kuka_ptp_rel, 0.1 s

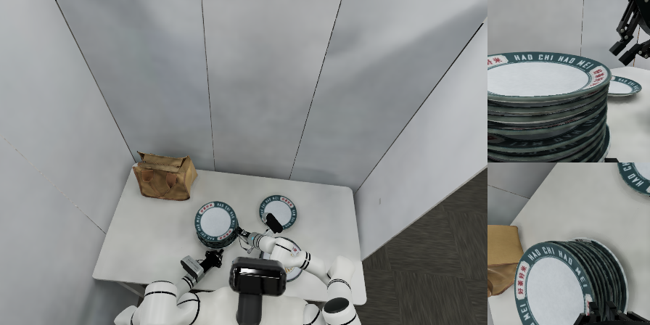R joints 41 111 -130 -105 -154 -68 288, 342 70 152, 40 51 -76, -40 -65 -65, 14. L joints 13 -108 134 55 -1 42 -14, 290 136 35, 76 -55 -35, -59 -81 0, 0. Camera -94 24 1387, 54 3 -84, 8 -100 2

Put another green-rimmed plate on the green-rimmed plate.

R: PTP_REL {A1 0.07, A2 0.27, A3 -0.03, A4 0.09, A5 -0.06, A6 0.00, A7 -0.03}
R: GRIP(13.6)
L: PTP_REL {A1 -0.16, A2 -0.02, A3 0.03, A4 -0.35, A5 -0.03, A6 0.25, A7 -0.18}
